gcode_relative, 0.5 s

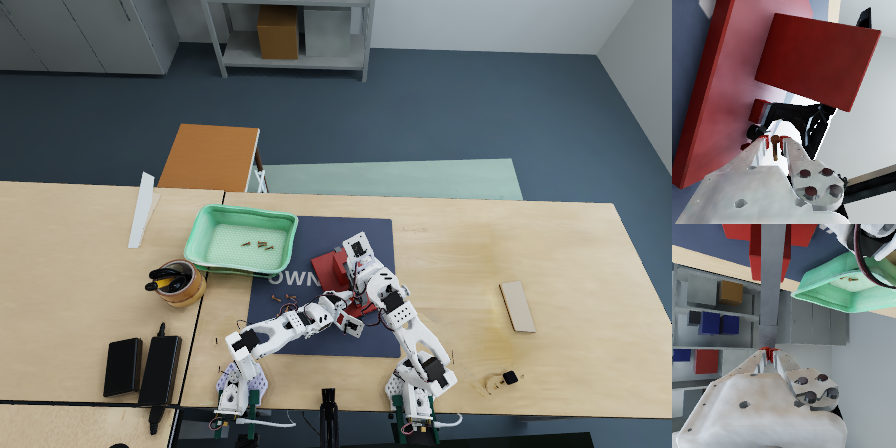R 223 -37 191, 76 46 -46, -53 85 -2, 0. L 190 -53 59, 54 -72 -44, 44 -20 87, 9. Camera -103 -3 871, 52 -1 -85, 2 -100 2

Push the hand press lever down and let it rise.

T1 G91 G1 X12.9 Y7.4 Z-23.1 A0.5 B-0.7 C-0.1 S0.0
T2 G91 G1 X0.0 Y-0.1 Z0.3 A0.0 B0.0 C0.0 S0.0
